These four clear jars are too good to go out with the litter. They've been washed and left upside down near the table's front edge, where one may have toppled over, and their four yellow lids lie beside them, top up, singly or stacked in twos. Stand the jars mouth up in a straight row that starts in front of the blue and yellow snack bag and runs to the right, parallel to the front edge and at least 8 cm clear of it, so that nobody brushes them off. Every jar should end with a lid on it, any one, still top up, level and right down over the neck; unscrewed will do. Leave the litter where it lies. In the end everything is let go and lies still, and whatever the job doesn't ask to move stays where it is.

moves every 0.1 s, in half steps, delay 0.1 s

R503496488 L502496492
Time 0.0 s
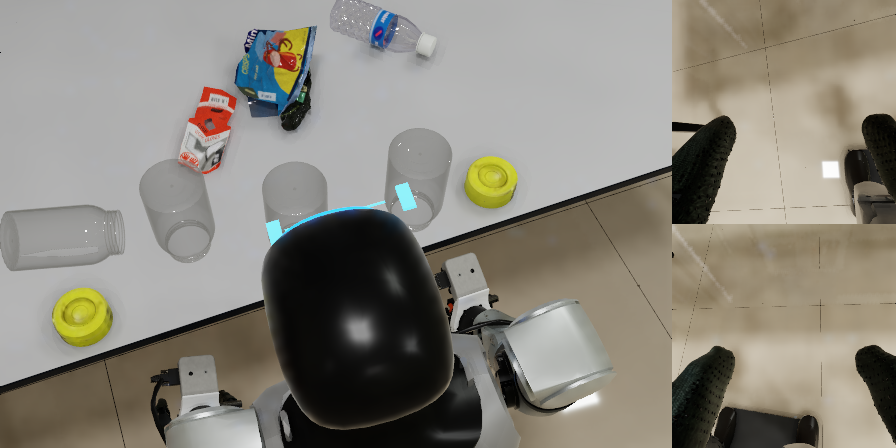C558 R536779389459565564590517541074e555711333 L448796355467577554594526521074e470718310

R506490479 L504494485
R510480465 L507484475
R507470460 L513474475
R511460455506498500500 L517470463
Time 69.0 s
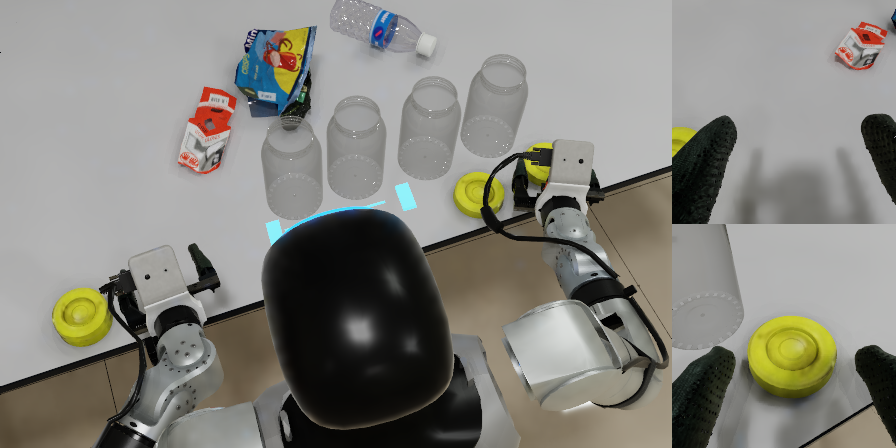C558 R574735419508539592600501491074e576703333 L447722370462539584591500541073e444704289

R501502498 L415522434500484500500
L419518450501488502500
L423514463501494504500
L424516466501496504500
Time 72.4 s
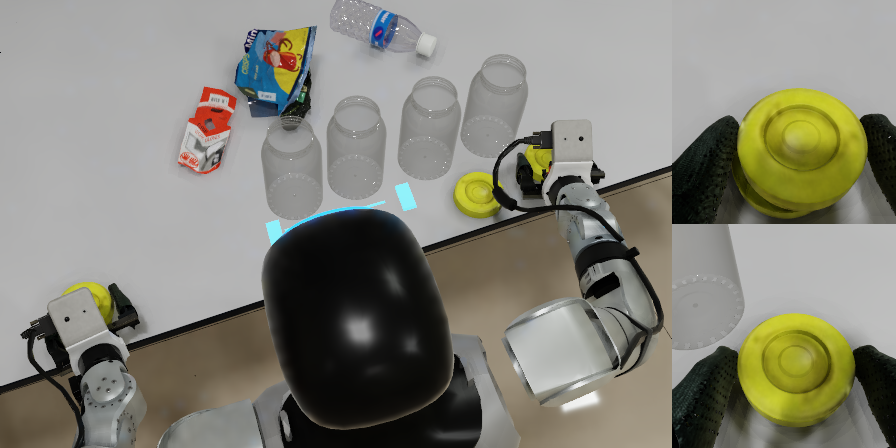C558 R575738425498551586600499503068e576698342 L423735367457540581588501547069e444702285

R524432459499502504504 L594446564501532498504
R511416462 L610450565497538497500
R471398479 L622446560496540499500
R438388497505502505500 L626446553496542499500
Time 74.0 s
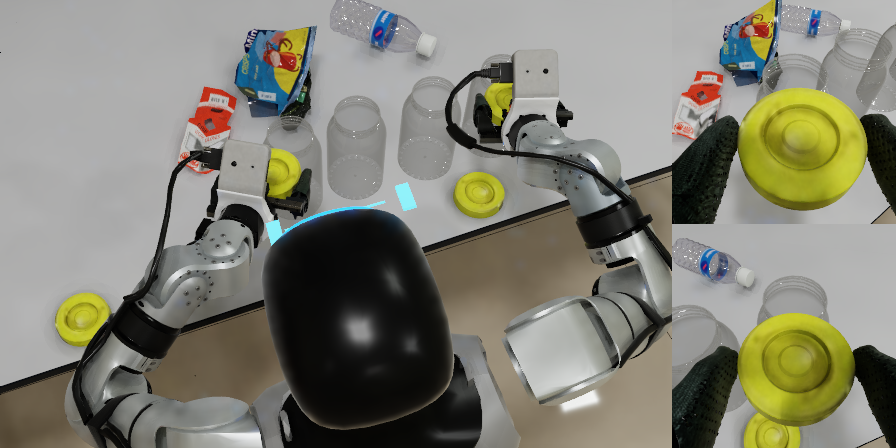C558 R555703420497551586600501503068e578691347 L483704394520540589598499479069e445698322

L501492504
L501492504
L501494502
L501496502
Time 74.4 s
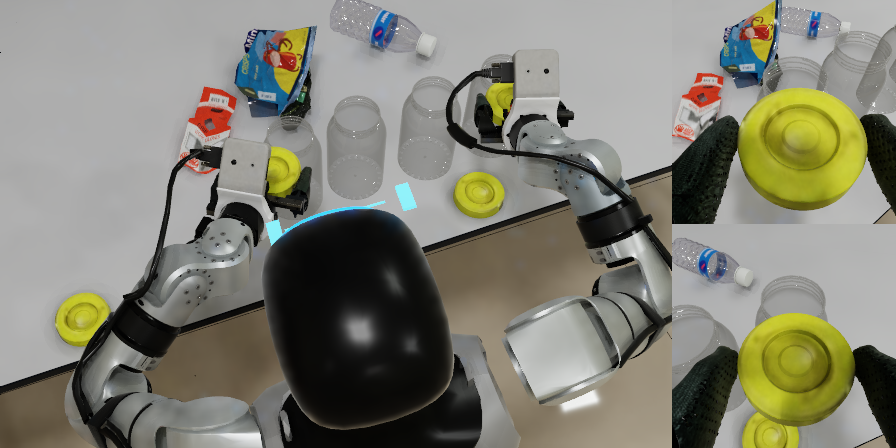C558 R555703420497551586600501503068e578691347 L483703394520540590598499479069e445698323

hold
hold
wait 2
R500502529
R502504559
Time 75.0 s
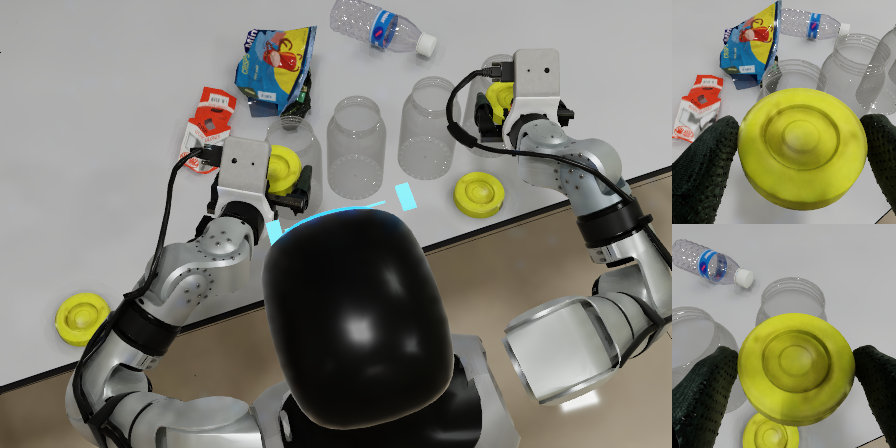C558 R555703420497551586600501503068e578691347 L483703395520539590598499479069e445698323

R507510579
R511516578498502493500
R513518562498502493500
R514518546500502494500
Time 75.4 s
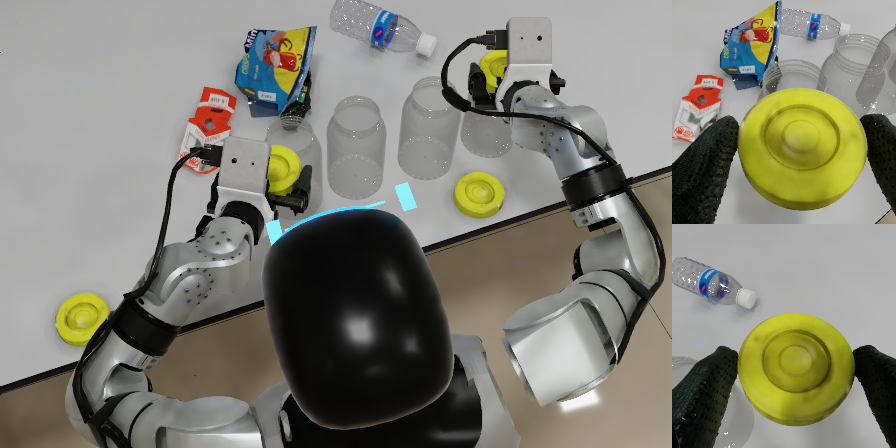C558 R554703434495550586600502504068e573687355 L483703395520539590598499479069e445698323

R510520524
R505518512
R501510504
R501504502
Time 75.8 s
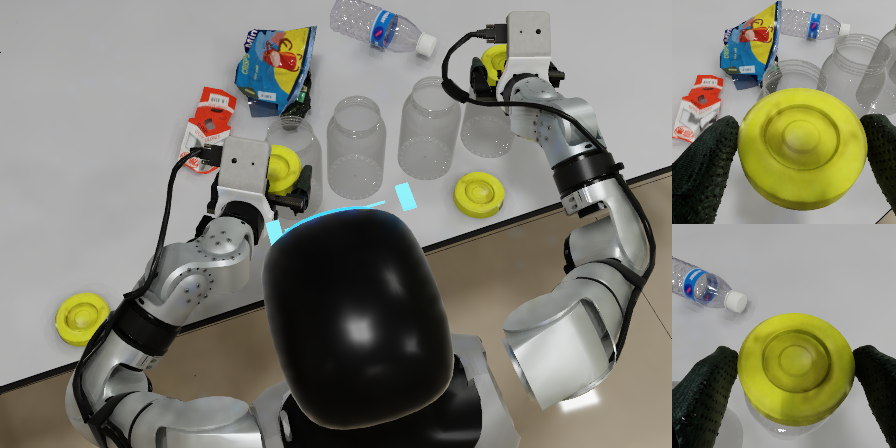C558 R555706438497551586600501503068e571686357 L483703395520539590598499479069e445698323

R499506502
R500510500
R500512500
R502512501
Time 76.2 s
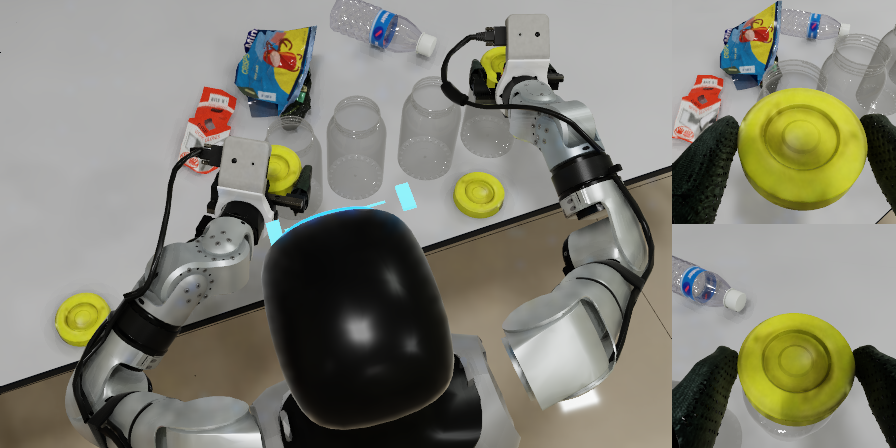C558 R555707438497551586600501503068e571686357 L483703395520539590598499479069e445698323

R499510502
R500510500
R500506500
R500504500
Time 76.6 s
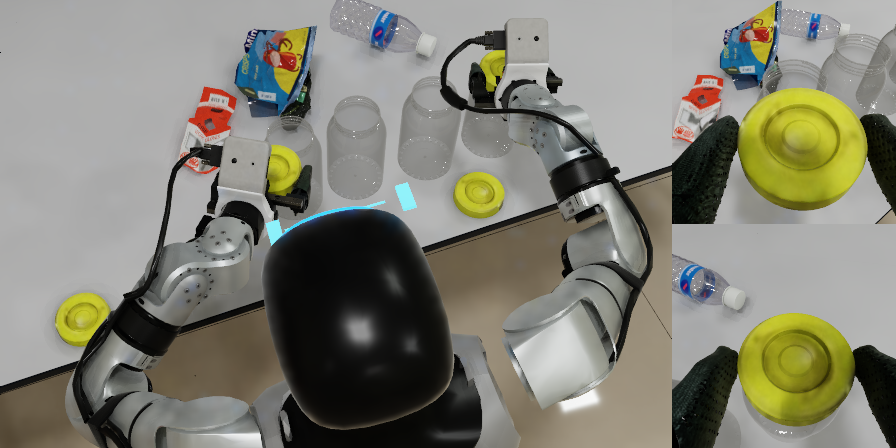C558 R555709438497550586600501503068e571687357 L483703395520539590598499479069e445698323

R500504500
R500504500
R501504498
R501504498
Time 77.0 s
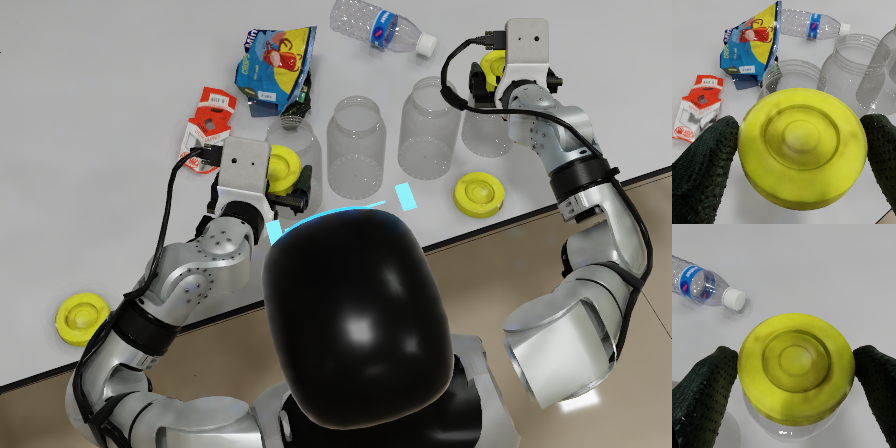C558 R555709438497550587600501503068e571687357 L483703395520539590598499479069e445698323

R501504498
R501504498
R501504498
R501504498
R501504498
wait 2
L506502529
R500500500 L514504560499500502500
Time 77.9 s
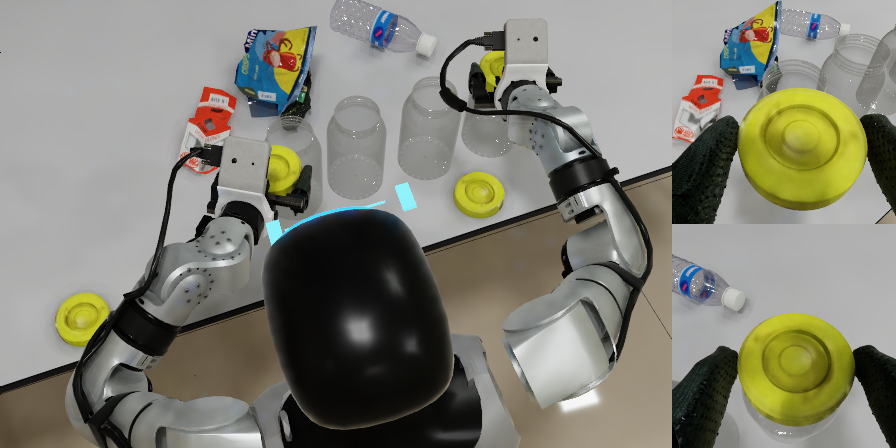C558 R555709438497550587600500503068e571687357 L483703395520539590598499479069e445698324

R501502498498500499514 L512510582
R501502498498500499506 L507518583496498505500
L502520567
R498486506 L500518550
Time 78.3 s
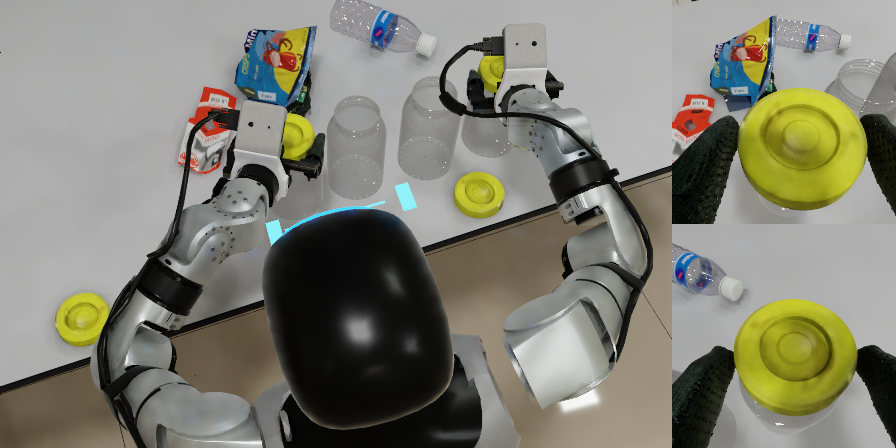C558 R555711437498552585600499504073e571687357 L487704408521540589597500478069e450695332

R496474499 L499518527
R496464493 L499516512
R495458480 L499508504
R498460472
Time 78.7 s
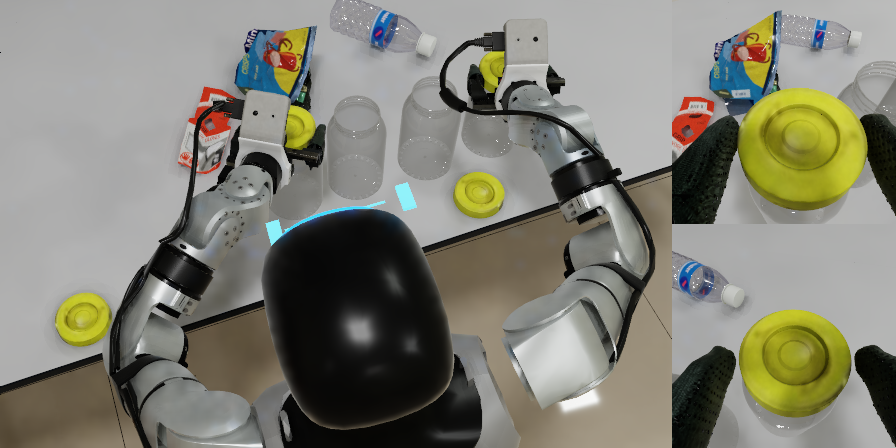C558 R555707436498551586600499503073e572687356 L487707413519541589598501479069e453695335

R496458463
R495454459
R502478449 L502502501
R513500441 L502506501
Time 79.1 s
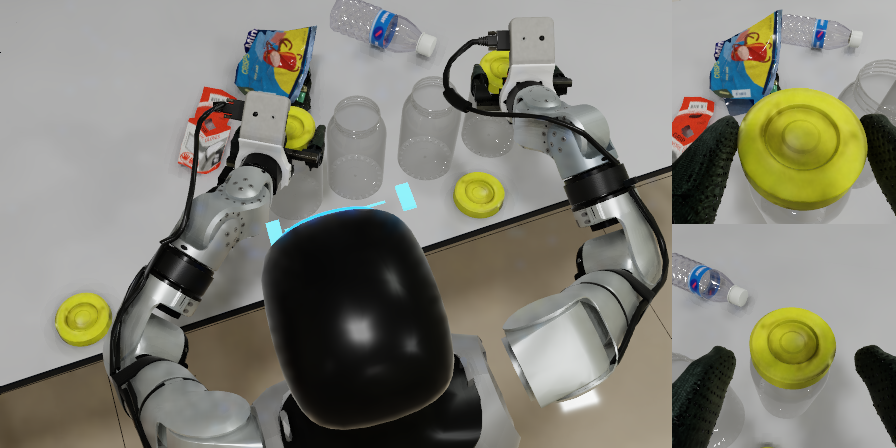C558 R555702430498551586600499503073e575688353 L487707413519540589598501479069e453695334

R517540442503494503500 L500510500
R517568449506490502500 L500512500
R489588443508486502500 L500512500
R465592434508486500500 L500510500
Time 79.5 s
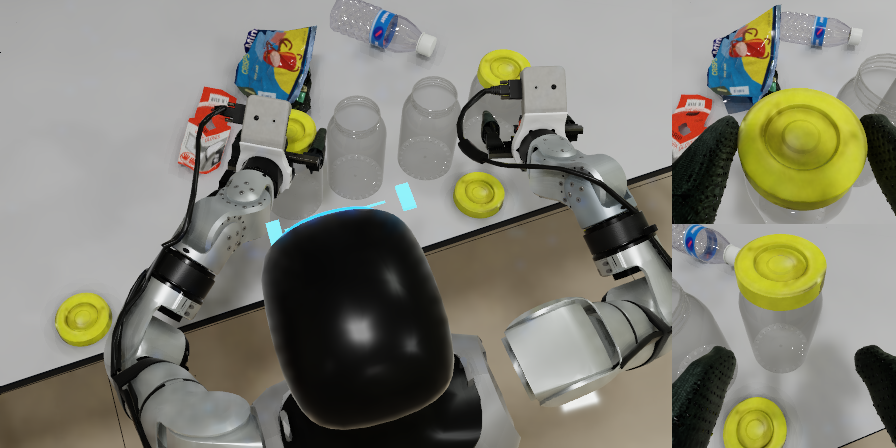C558 R558713419495553585600500506073e580693342 L487709413520540589598500478069e453696334

R454580427506486502500 L500506500
R463564427506488500500
R474552445506492500500
R479548459506494500500 L498504499
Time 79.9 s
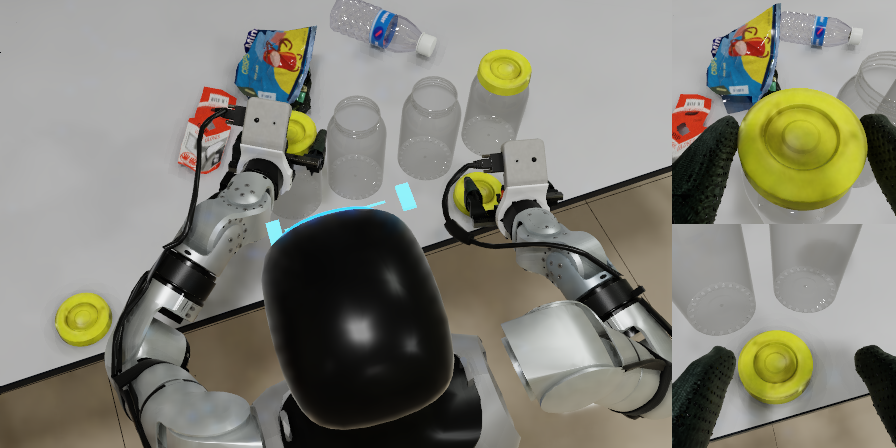C558 R553728405489552584599501513073e581700329 L487710413520540590598500479069e453696334

R487526480504496499500
R497516489
R499506496
R501506496
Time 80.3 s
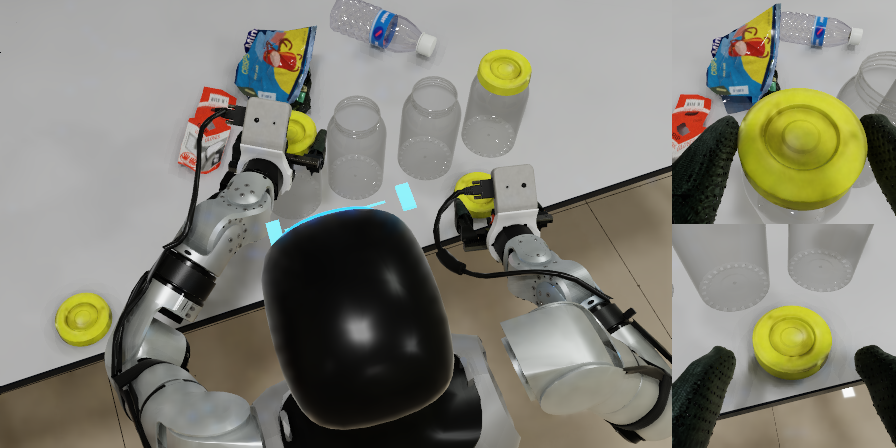C558 R551732402487550586599501515073e580701324 L487710413520540590598500478069e453696334

R501504496
R499504496
R501504496
R501502496
hold
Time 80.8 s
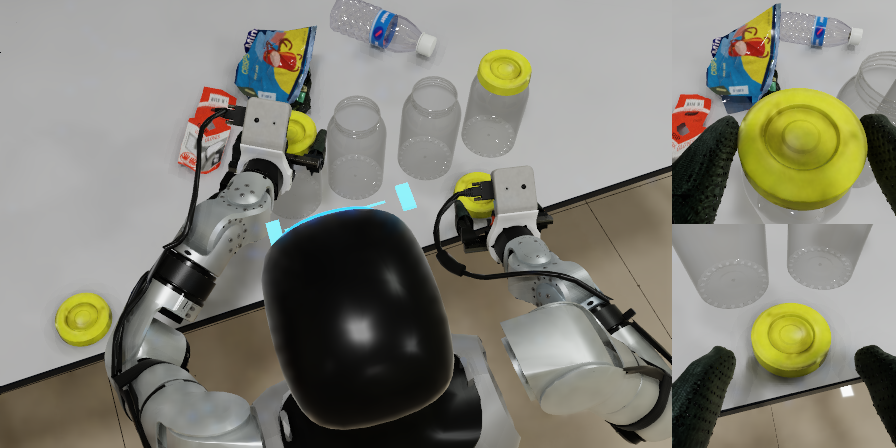C558 R551733402487550585599501515073e580701324 L487710413520540590598500478069e453696334

hold
hold
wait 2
R499520512 L500500500498498499514
R497538524 L500500500498498499506
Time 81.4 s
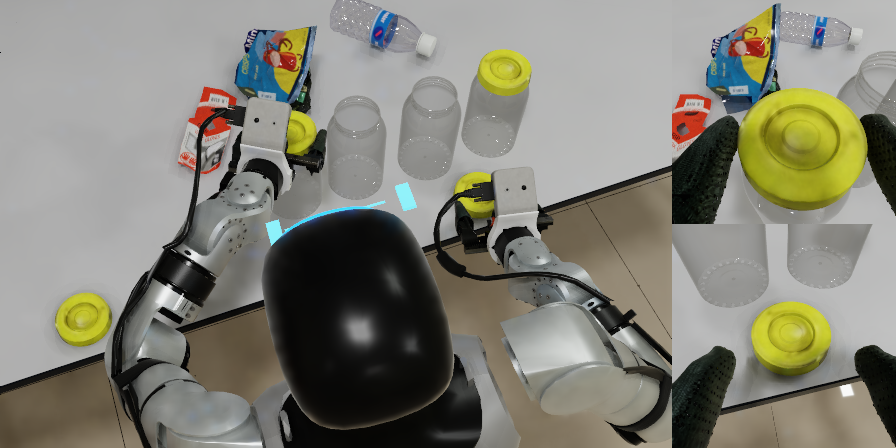C558 R551733402487550585599501515073e579702324 L487710413520540590598500478069e453696334

R498546535
R500544535 L506488502
R498530535 L505476495
R501522534 L503466488
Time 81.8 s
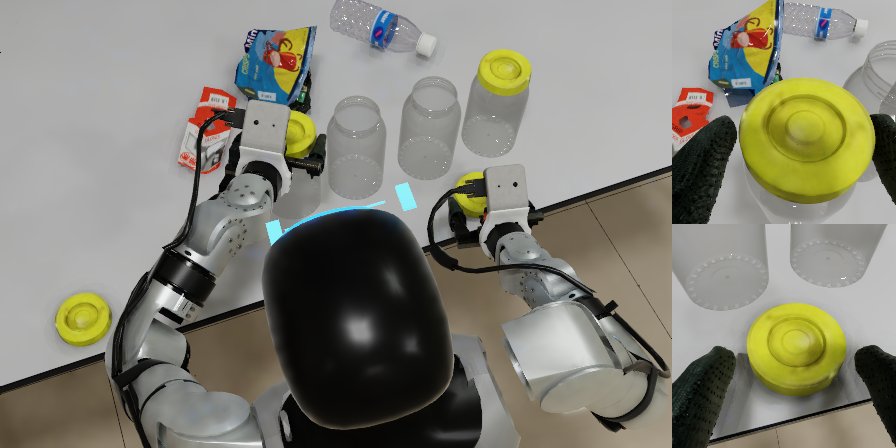C558 R550739408486550586599502515073e576704329 L486711413518542589598501479073e453696334

R501512527 L502456478
R500510521 L498454472
R499506510 L500452465
R498502506 L501454459502504499500
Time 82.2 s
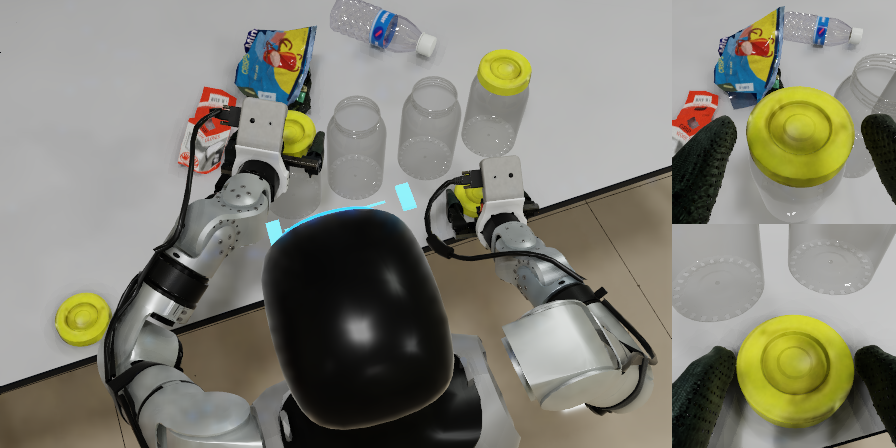C558 R549741412487550585599501515073e573704332 L486705409518541589598501480073e451696332

R499500504500500500494 L488474449502500501500
R497500503500500500494 L475494441500496500500
R497498503500500500488 L450520436498486499500
R499498504500500500488 L431530435498480499500
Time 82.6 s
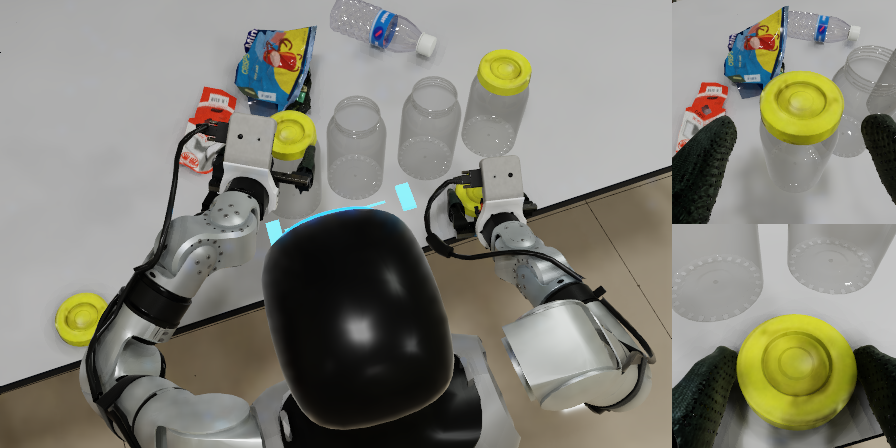C558 R549742412487551585599501514069e573704333 L482703400516542589598501482073e447697327

R500476500500498500488 L406542429496470499500
R501454496500498500494 L396544427496466499500
R515436471500498500494 L390546427492460498500
R527438443498498501494 L391546431492456498500
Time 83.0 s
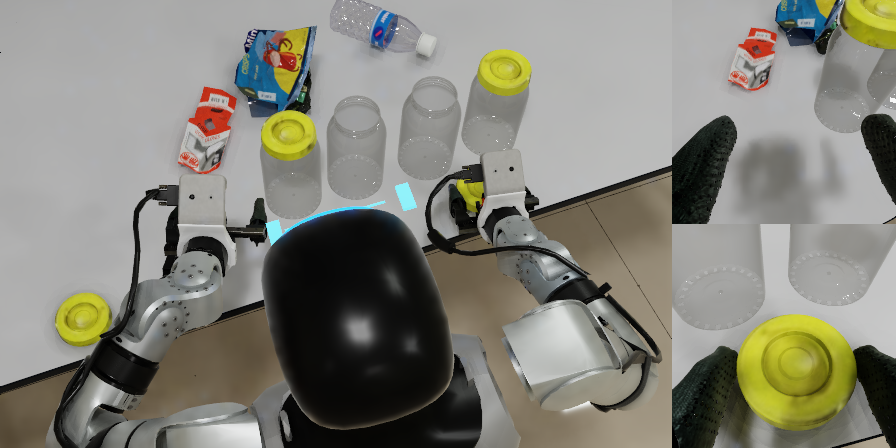C558 R550737412487551585599499516068e575703332 L465714386499548587600501500073e441700310

R507424454497496503504 L389546429490454497500
R473400484501492504500 L389546422490452497500
R443384509503488505500 L393536422492452498500
R434382512501486502500 L402528422492452498500
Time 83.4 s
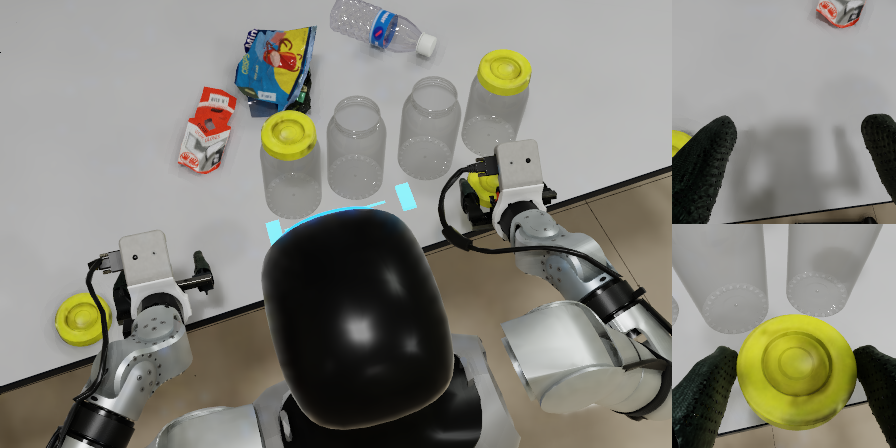C558 R550723406484550585598500519068e581699330 L447726371477558579596499528073e439699293

R438396507499488502500 L413522433496462499500
R445414495496488499500 L426518446499472498500
R463452506494492498500 L435522458500486500500
R473476523496494499500 L437522467501494504500
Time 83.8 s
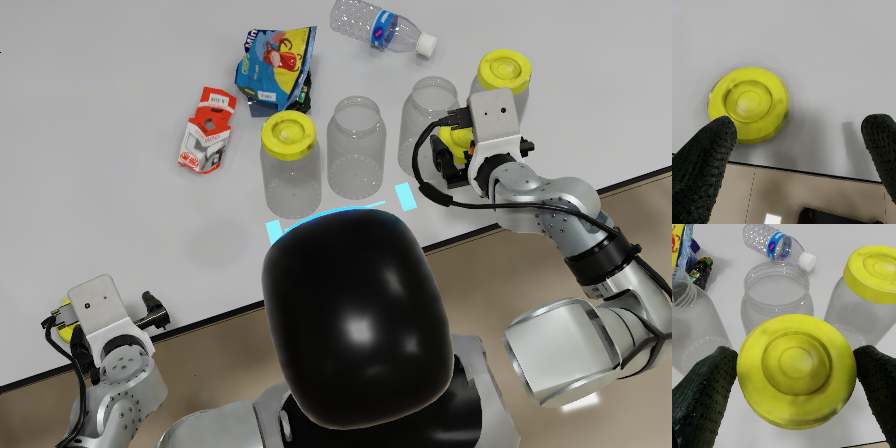C558 R538704409477548585597500526068e578695342 L433732359463562569588499548073e441697282

R492502521 L455510483
R499506510 L475502493
R502504501 L490498497e505504497
L493500496
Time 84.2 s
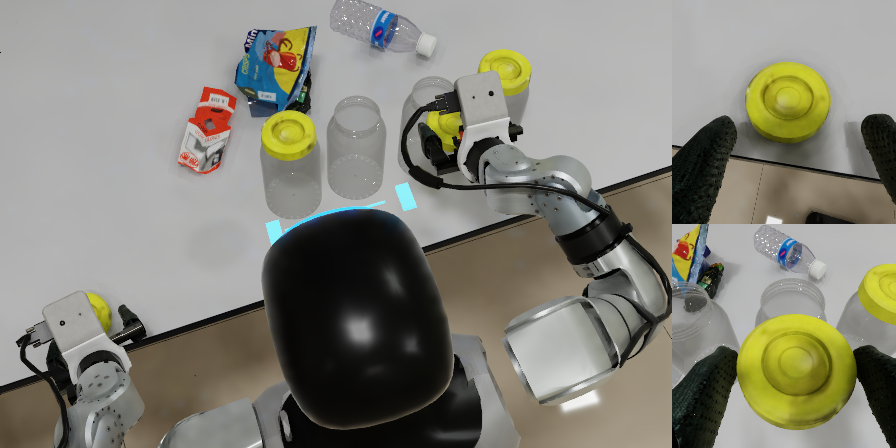C558 R536703411476550583596500528068e576694347 L427734356461561569587499550073e442695279

L493502494
L495502496
L497502495
L497502497
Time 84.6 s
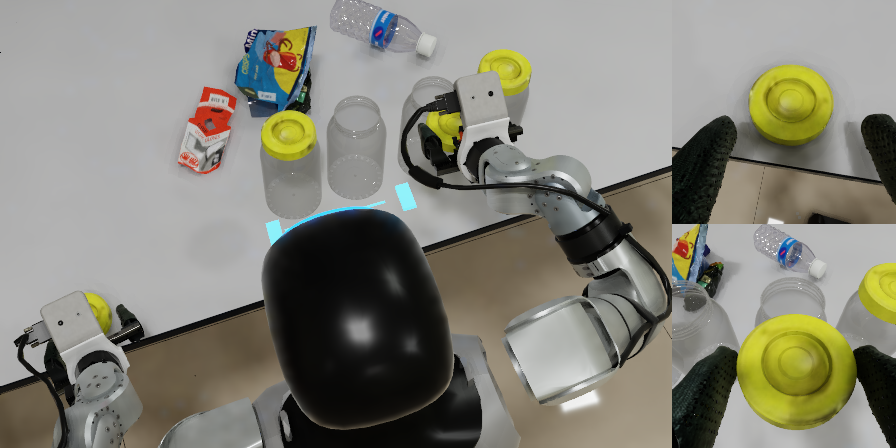C558 R536703411476550583596500528068e576694347 L427734356461560569587500550073e442695278

hold
hold
hold
hold
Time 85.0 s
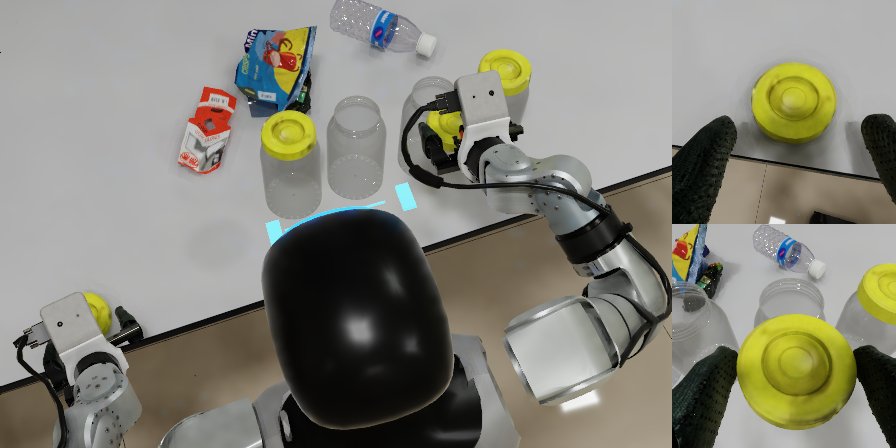C558 R536703411476550583596500528068e576693348 L426734356460561569587500550073e442696279

hold
R494502529 L495520509
R485504558 L489538518
R483512574 L485548525
R483520574 L484546527
R489524559 L485534525
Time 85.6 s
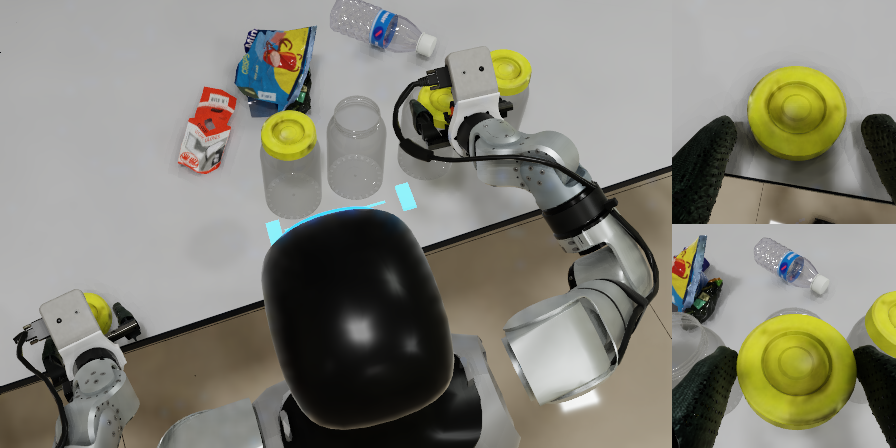C558 R533702421475549583596501528068e572691353 L424738359460560569587500550073e442699282

R491522545 L487524523
R495522524 L490514520
R495520511 L493512517
R495512503 L498510508
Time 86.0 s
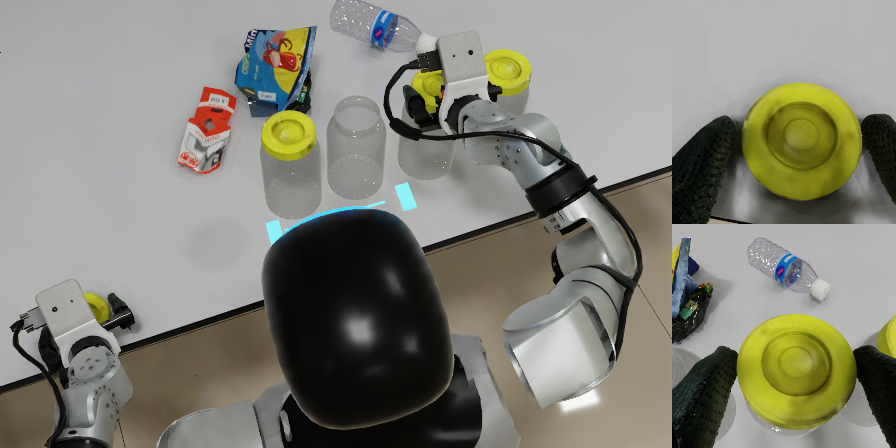C558 R532706428476551583596500527068e569690357 L421741364460560569587500550073e442701287

R496506501 L501506502
R496502501 L506504502499500498494
R496502501 L506504502501500498494
R496506501 L506502502501500498488
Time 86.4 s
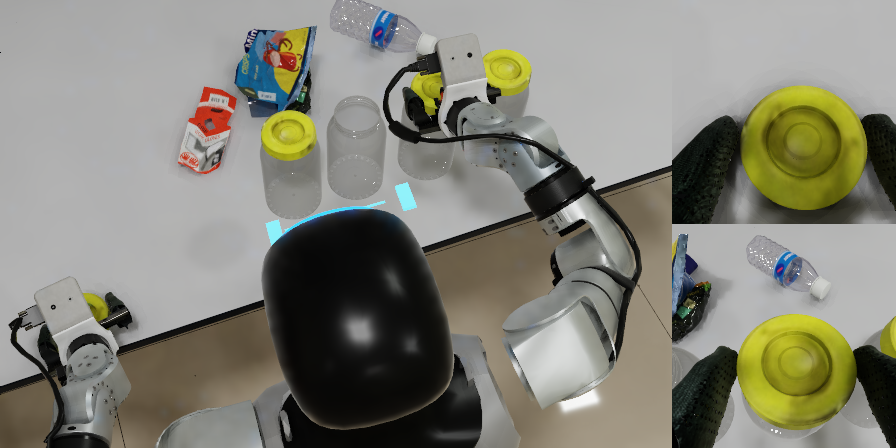C558 R532707428477551583596500527068e569690356 L420742365460560569587501550070e442701288

R496508499 L506504502501500498488
R498510499 L506482502499502498488
R498512499 L508460502499502498494
R496512501 L525442522501512498494
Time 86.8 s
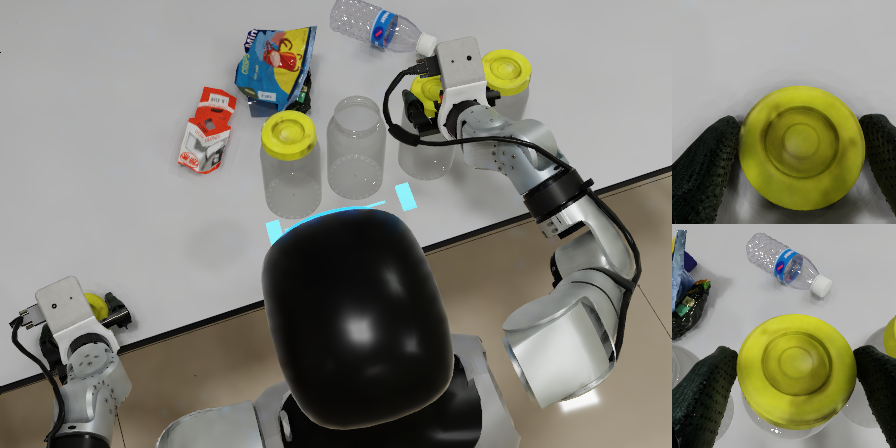C558 R532708428476551583596500527068e569690356 L421742365460560569587501550068e442701288

R498512501 L538436540504520499494
R498508499 L562436566502534499504
R499506498 L578438576500544500500
R499506498 L594434579498550499500
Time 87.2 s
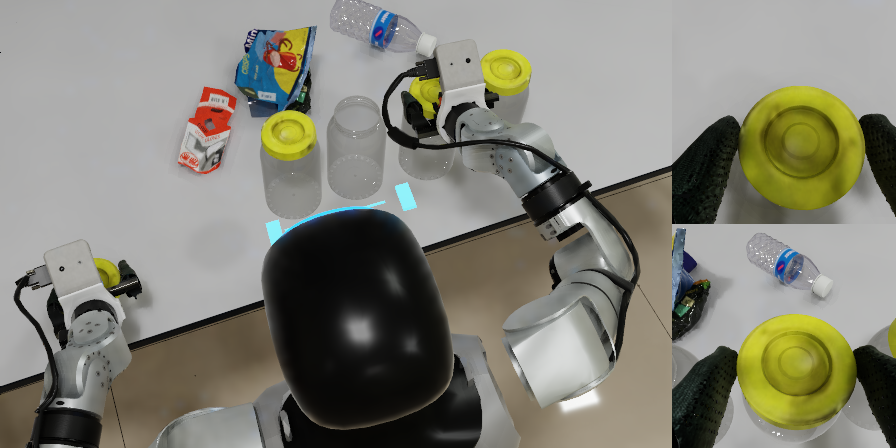C558 R532709429476550583596501527068e568691356 L428729374470559575593500537068e438698294

R499506498 L601436570498552499500
R499506498 L606436559496552499500
R499506498 L605432553498552499500
R499506498 L614432545497552497500
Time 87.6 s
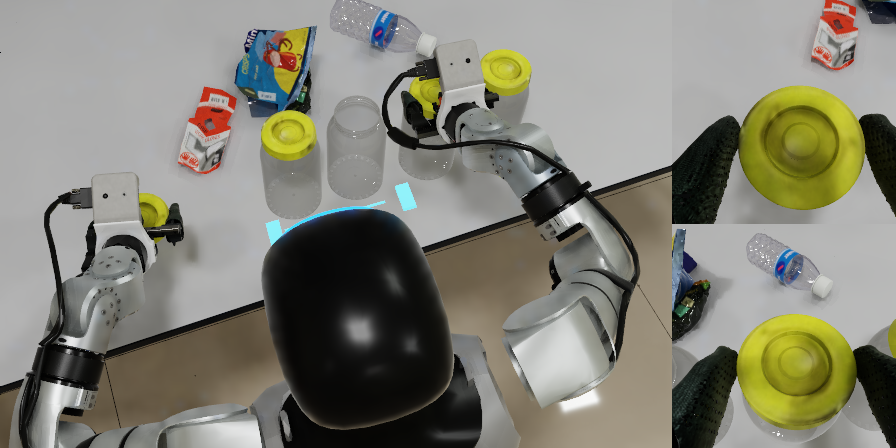C558 R532709429476550584596501527068e568691356 L445715388494557582600501506068e436693308

R499506498 L615426541497550497500
R499504498 L623428535497550497500
R499504498 L625432529496550499500
R499504498 L635470524494548498500
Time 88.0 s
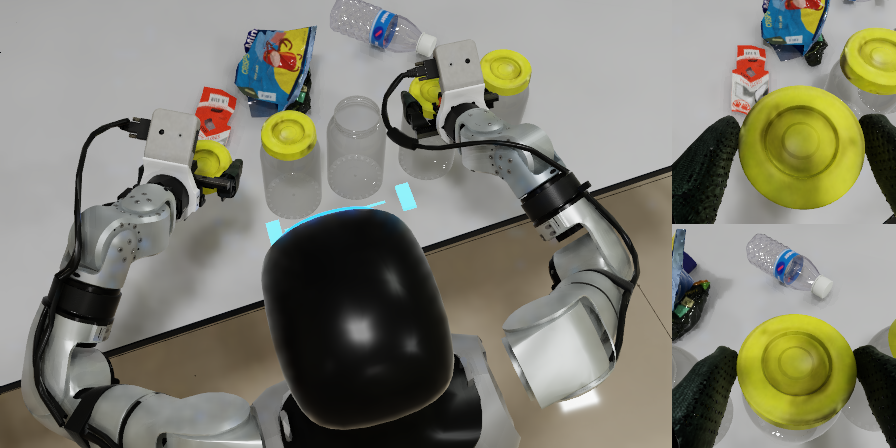C558 R532709429476549584596500527068e568691356 L466700396521556580597501475068e439687323

R499504498 L635506522491544502500
R499504498 L618526523493534502500
R499504498 L594524527497524503500
R499504498 L565518535499514502500
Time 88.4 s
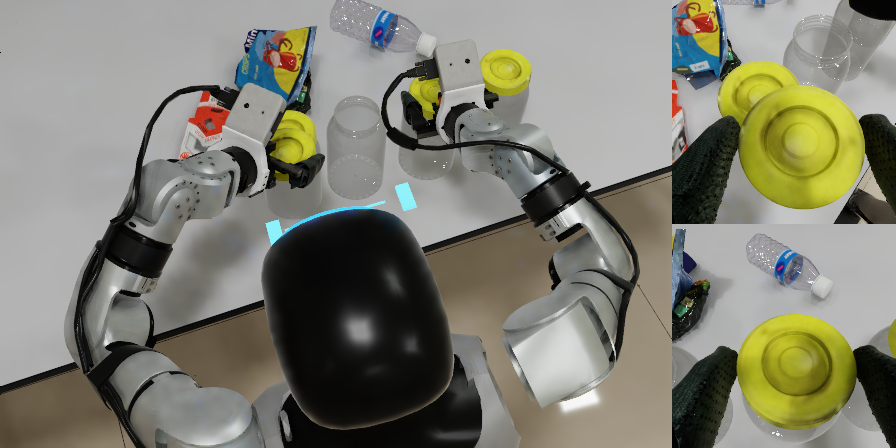C558 R532709429476549584596500527068e568691356 L488701399541560569587498451068e446684335

R499504498 L548508543501508502500
L524498532
L512492518
L502486509
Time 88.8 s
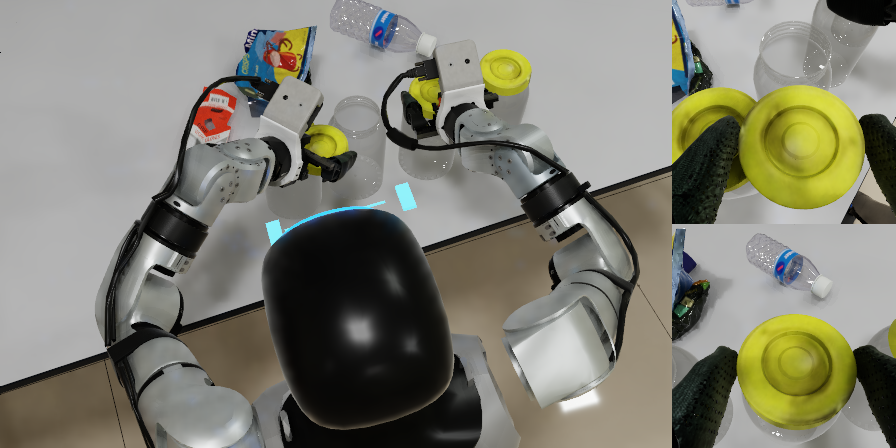C558 R532709429476549584596500527068e568691356 L497705404544562565584497445068e453683340

L504484507
L505484505
L505484505
L505486504
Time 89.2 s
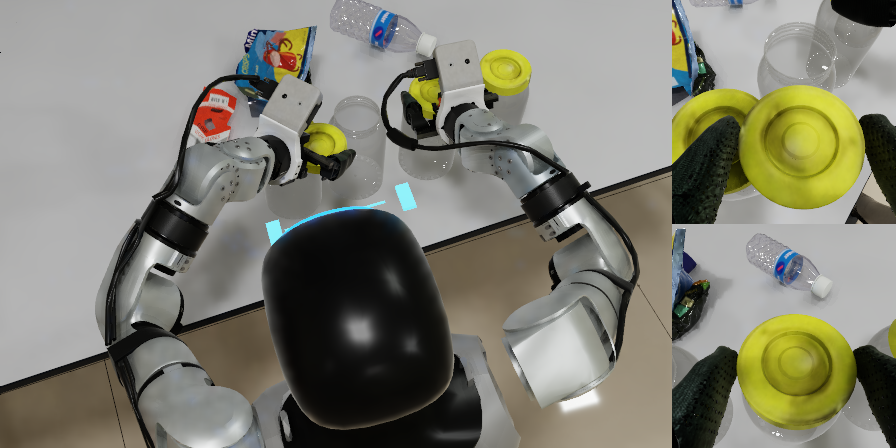C558 R532709429476549584596500527068e568691356 L497705405544562565584498446068e453683340

L503490503
L501494502
L499496502
hold
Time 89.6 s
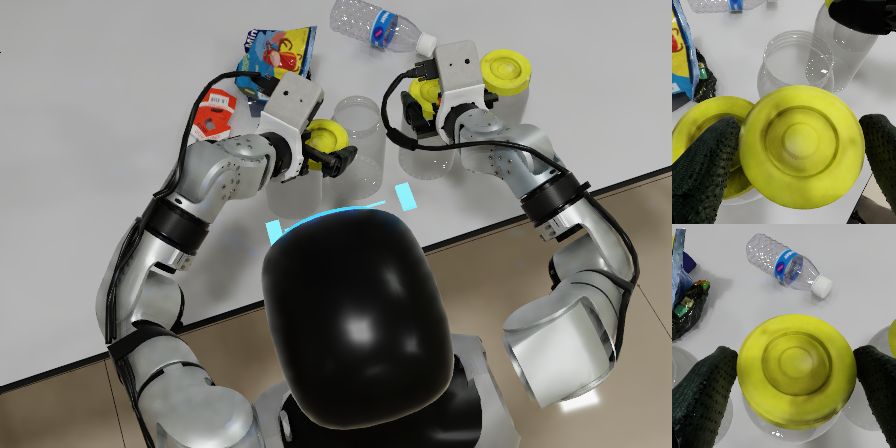C558 R532709429476549584596500527068e568691356 L498704405544561566584498445068e453683341

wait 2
R500500500500500500514
R500500500500500500506
hold
R504474514507504504500
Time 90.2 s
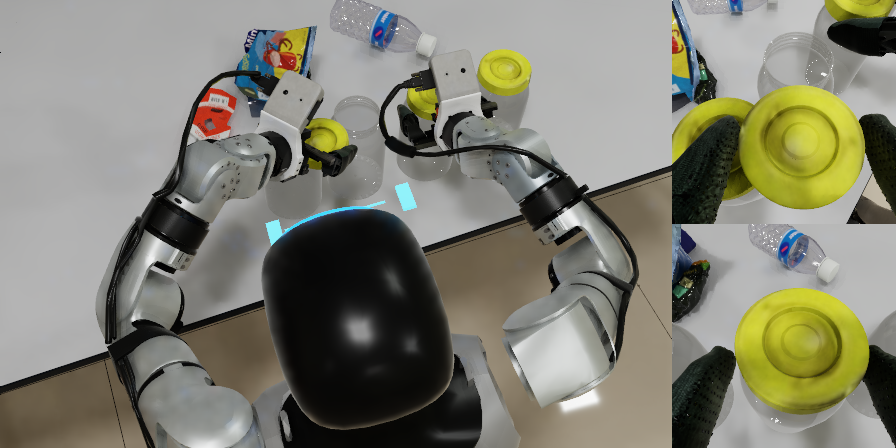C558 R531713427476554581596499529073e568692355 L498704405544561566584498445068e453682341

R504460507510504503500
R505454497508504502500
R504452480
R506454473
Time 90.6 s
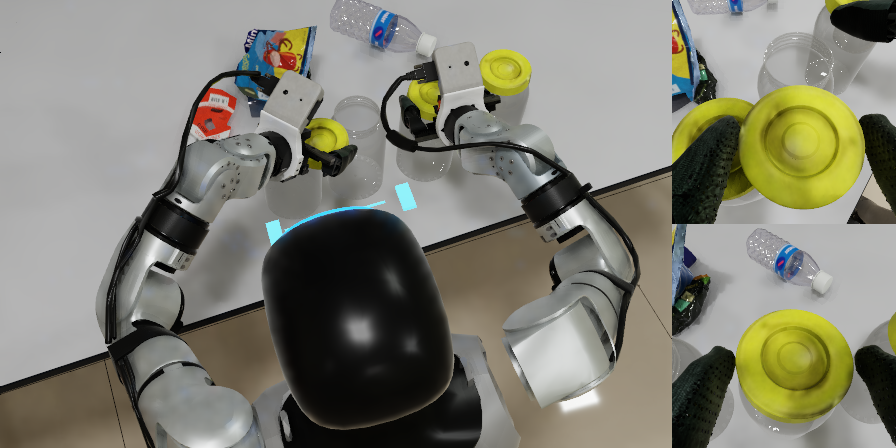C558 R532708427477551583596500527073e569691355 L498704405544561566584498445068e453682341

R505460462500498500500
R503464453
R520468460504498501500
R536468469510500503500
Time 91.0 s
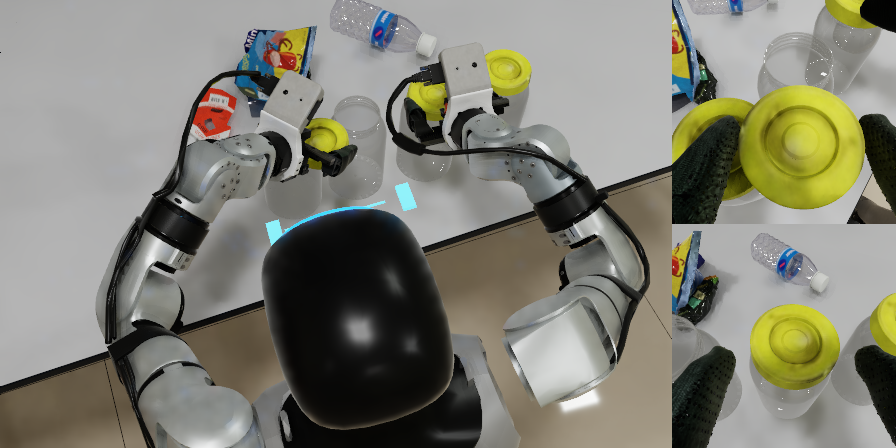C558 R533703420477551583596500527073e572691353 L498704405544561566584498445068e454682341

R560466509519500506500 L518500526
R571462541526498510500 L537498552
R609474556535502508500 L544506571
R636494549537504509500 L537518573
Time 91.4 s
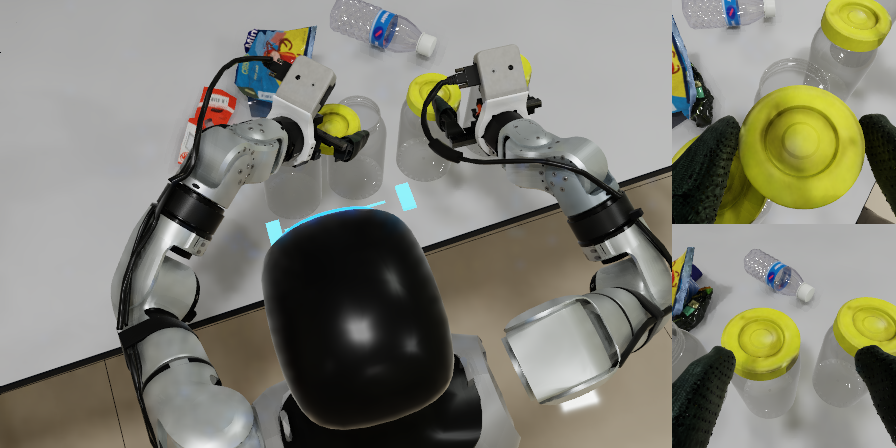C558 R543700421473543586596502529073e579691347 L503702411546559566583498444068e459679344

R638506527540504507500 L520526562498494506500
R630504512542502506500 L509526548498494506500
R610498500534502504500 L497526526501496504500
R597492495525500501500 L490526514
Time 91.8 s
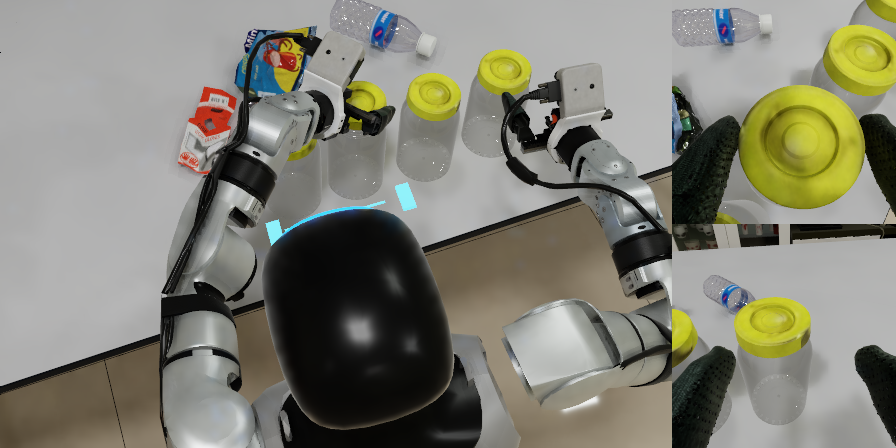C558 R565704425473524593596503527073e584692337 L510704420545560566584497445068e472674348

R585482495515500500500 L491522504
R579482493509502498500 L496522501
R553482496505502497500 L499522498
R528488498 L497522497
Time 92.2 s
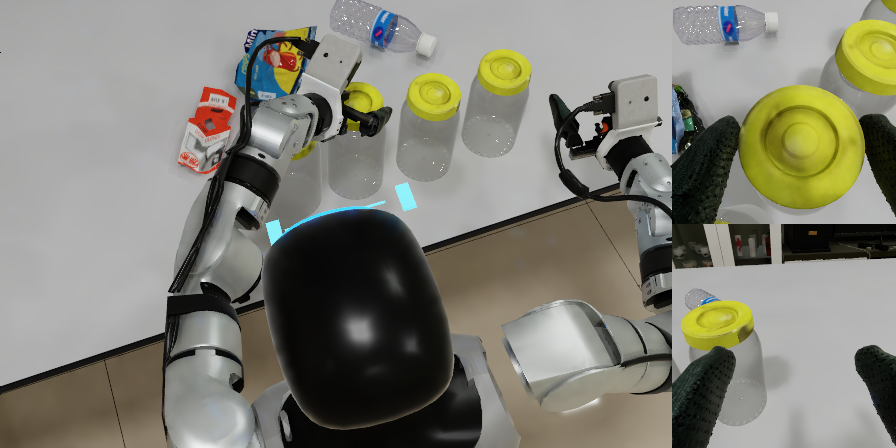C558 R579703424473517595596502527073e586692334 L509706422545559567584498446068e473675348

R513492499 L499522498
R508492500 L501518498
R508492500 L498514499
R508492500 L499514498
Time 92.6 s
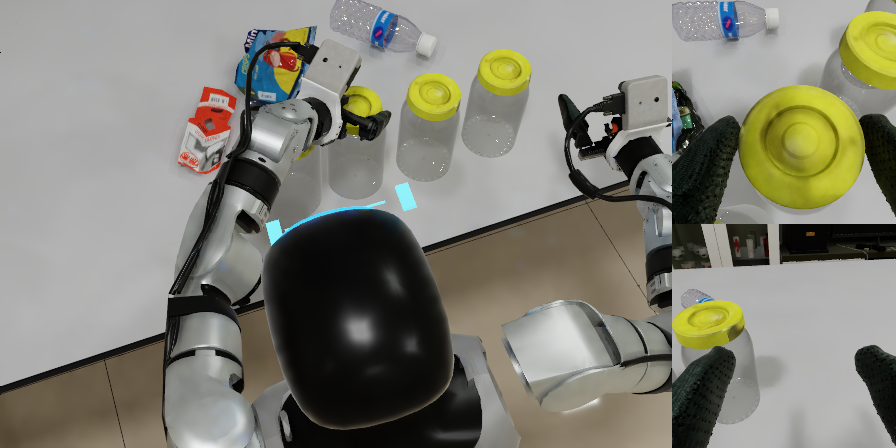C558 R580703424473516595596502527073e586691334 L508708422545559567584498446068e473676348

R506494500 L499512498
R504498499 L499512496
L499512496
L501508496
